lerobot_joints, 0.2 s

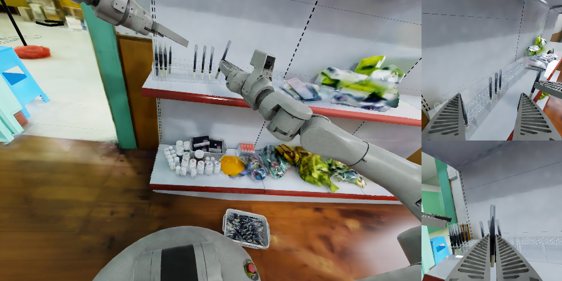R joints -37 -72 -20 -136 79 0 -37, 654 -176 865, 97 24 4, 24 -96 -17, 8. L joints -26 38 43 -84 -58 58 -29, 726 -4 911, 53 -74 -41, -81 -59 0, 119. Base. Head -14 42. Camera 46 14 1047, 72 -23 -65, -19 -97 14
{"right_j1.pos": -37.3, "right_j2.pos": -71.9, "right_j3.pos": -20.4, "right_j4.pos": -136.2, "right_j5.pos": 79.5, "right_j6.pos": -0.2, "right_j7.pos": -36.7, "right_grip.pos": 7, "left_j1.pos": -26.3, "left_j2.pos": 38.0, "left_j3.pos": 43.5, "left_j4.pos": -83.8, "left_j5.pos": -57.9, "left_j6.pos": 57.9, "left_j7.pos": -29.2, "left_grip.pos": 100, "forward.pos": 0.0, "left.pos": 0.0, "turn_left.pos": 0.0, "pan.pos": -13.7, "tilt.pos": 42.1}

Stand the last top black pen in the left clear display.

{"right_j1.pos": -31.3, "right_j2.pos": -69.0, "right_j3.pos": -21.4, "right_j4.pos": -130.8, "right_j5.pos": 77.1, "right_j6.pos": -8.4, "right_j7.pos": -32.2, "right_grip.pos": 0, "left_j1.pos": -26.3, "left_j2.pos": 38.0, "left_j3.pos": 43.5, "left_j4.pos": -83.8, "left_j5.pos": -57.9, "left_j6.pos": 57.9, "left_j7.pos": -29.2, "left_grip.pos": 100, "forward.pos": -0.2, "left.pos": 0.1, "turn_left.pos": 0.0, "pan.pos": -13.7, "tilt.pos": 42.0}
